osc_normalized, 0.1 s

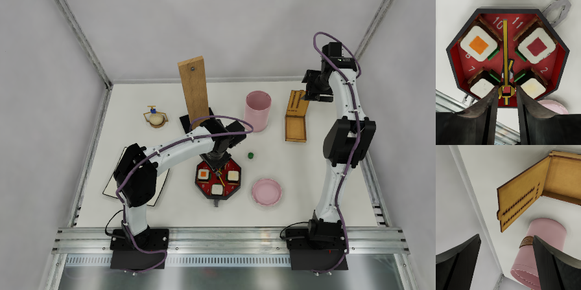R 528 -316 181, 41 -5 -91, -90 12 -41, 61. L 232 34 114, 20 19 -96, 67 -74 -1, 21. Camera -160 2 970, 49 3 -87, 0 -100 -3

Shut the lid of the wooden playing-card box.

[0.000, 0.000, 0.000, 0.000, 0.000, 0.000, -0.43, 0.000, 0.000, 0.000, 0.000, 0.000, 0.000, 1.00]
